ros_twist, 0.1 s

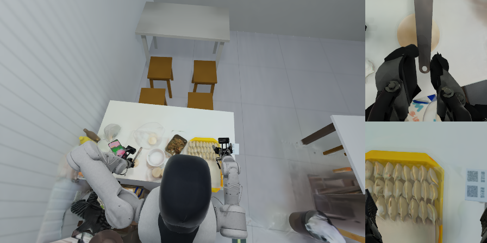R 461 -258 217, 81 9 -58, 13 -99 3, 120. L 293 389 90, 32 -12 -94, -33 -95 1, 12. Camera 30 -1 1364, 46 3 -89, 10 -99 2

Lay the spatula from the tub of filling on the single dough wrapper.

right_twist: {linear: {x: 0.000, y: 0.000, z: 0.000}, angular: {x: 0.00, y: 0.00, z: 0.00}}
right_gripper: {position: 0.120}
left_twist: {linear: {x: -0.005, y: 0.018, z: -0.019}, angular: {x: 0.00, y: 0.00, z: 0.00}}
left_gripper: {position: 0.000}
